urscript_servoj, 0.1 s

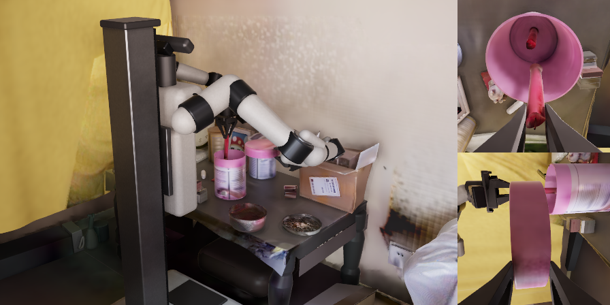R joints -21 56 -26 -93 106 68 -36, 409 -125 259, 9 99 -13, -1 -13 -99, 32. L joints -73 46 -77 -101 7 43 -64, 452 156 256, 0 -1 -100, -100 1 0, 17. Camera -1063 -1122 905, 72 60 -34, 64 -77 0
servoj([-0.3655, 0.9779, -0.4520, -1.6169, 1.8488, 1.1949, -0.6223]) # right
rq_move(164) # right
servoj([-1.2806, 0.7997, -1.3357, -1.7622, 0.1170, 0.7569, -1.1204]) # left
rq_move(207) # left

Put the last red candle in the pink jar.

servoj([-0.3665, 0.9743, -0.4499, -1.6136, 1.8523, 1.1975, -0.6274]) # right
rq_move(255) # right
servoj([-1.2042, 0.7654, -1.3479, -1.7177, 0.0871, 0.7547, -1.0570]) # left
rq_move(255) # left
